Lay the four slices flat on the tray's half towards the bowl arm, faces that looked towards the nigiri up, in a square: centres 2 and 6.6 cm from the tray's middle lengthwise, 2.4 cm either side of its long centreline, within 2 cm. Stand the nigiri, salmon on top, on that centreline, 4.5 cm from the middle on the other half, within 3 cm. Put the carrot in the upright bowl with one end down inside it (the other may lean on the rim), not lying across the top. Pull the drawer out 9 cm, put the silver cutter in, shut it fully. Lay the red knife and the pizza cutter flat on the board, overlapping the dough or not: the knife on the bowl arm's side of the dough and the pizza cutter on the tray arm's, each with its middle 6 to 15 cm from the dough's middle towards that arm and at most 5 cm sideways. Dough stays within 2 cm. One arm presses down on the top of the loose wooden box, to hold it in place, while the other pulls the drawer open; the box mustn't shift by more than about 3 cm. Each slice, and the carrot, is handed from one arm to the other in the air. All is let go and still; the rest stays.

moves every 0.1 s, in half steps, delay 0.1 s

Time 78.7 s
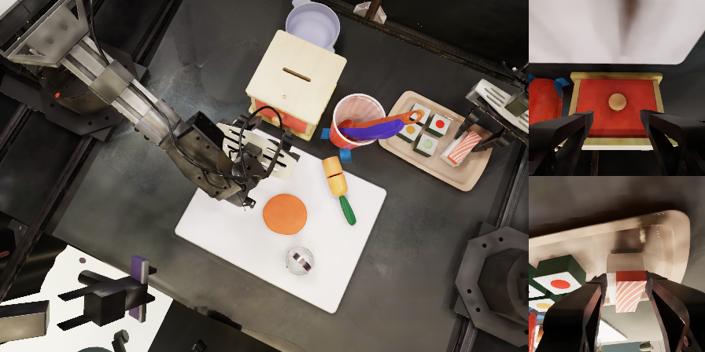C580 R604672300474592470572498431035 L503658303530573562590500456050

hold
hold
hold
hold
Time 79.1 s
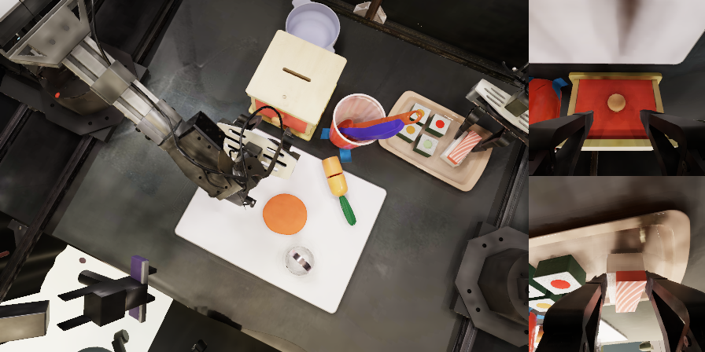C580 R604672300474592470572498431035 L503658303530573562590500456050

hold
R500500500500500500514
R500500500497500499513
R500500500500500500511
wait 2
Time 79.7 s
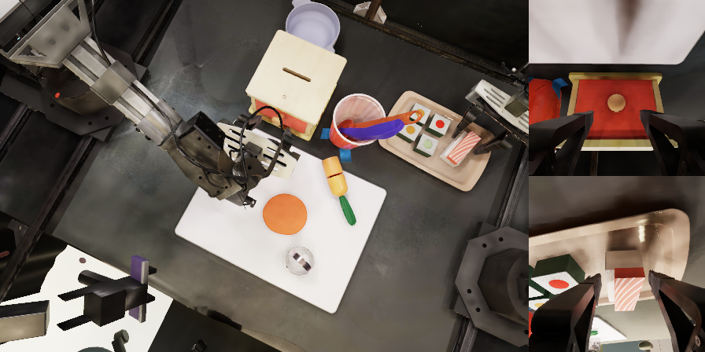C580 R604672299474592469573498431047 L503658303530573562590500456050

hold
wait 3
R506472508
R512446516
R500424527509488500460
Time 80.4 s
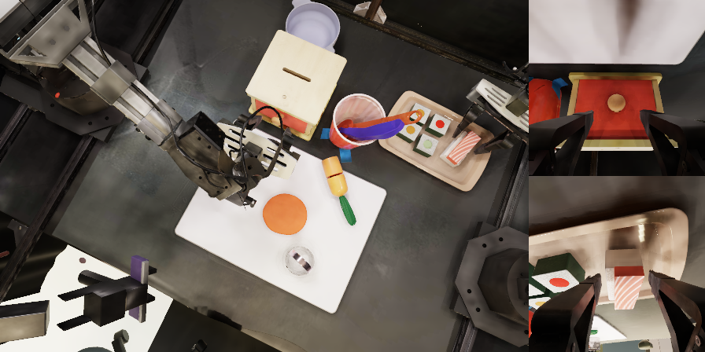C580 R605670300474591469573498432047 L503658303530573562590500456050

R484416530517480498460
R458426532524470499468
R438438528527462500488
R429450528529460499500
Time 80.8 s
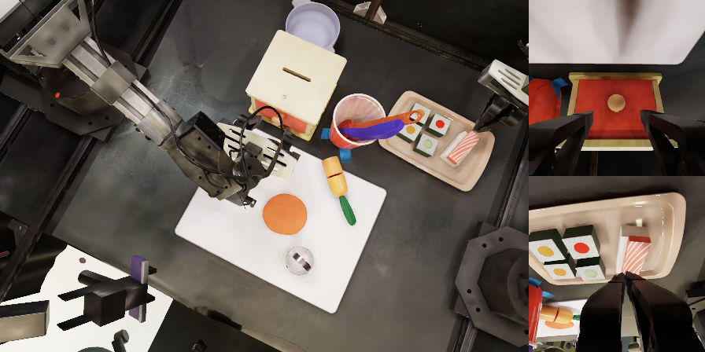C580 R602658304477594474580503441000 L503658303530573562590500456050

R426456530529462499500
R424460531530462501500
R422462532530462501500
R420466532531462500500
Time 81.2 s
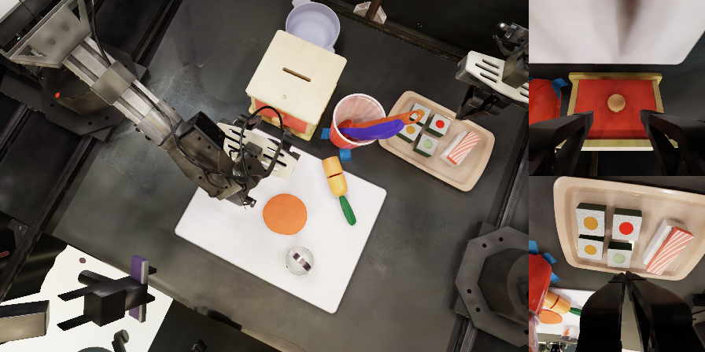C580 R589652307482597484592511462000 L503658303530573562590500456050

R415468531531462500500
R415468531530462503500
R415470531530462503500
R443476526521474503500
